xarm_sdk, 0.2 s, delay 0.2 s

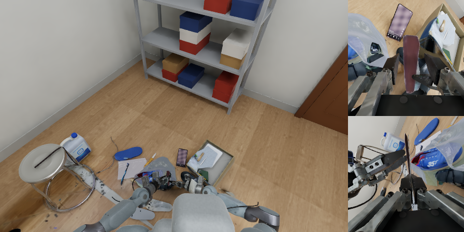R 431 118 240, 33 90 -29, 35 -40 -85, 3. L 461 139 259, 67 -47 -57, -10 -82 56, 43. Camera -65 63 1548, 65 3 -76, 5 -100 0
right.set_servo_cartesian([431.1, 118.2, 240.0, -109.2, -26.5, -11.1])
right.set_gripper_position(29)
left.set_servo_cartesian([461.0, 139.0, 258.5, 135.8, -36.8, 23.4])
left.set_gripper_position(360)

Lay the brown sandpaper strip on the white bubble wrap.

right.set_servo_cartesian([437.8, 110.2, 242.5, -109.1, -26.0, -12.3])
right.set_gripper_position(0)
left.set_servo_cartesian([438.1, 167.0, 274.4, 137.1, -36.6, 22.6])
left.set_gripper_position(365)
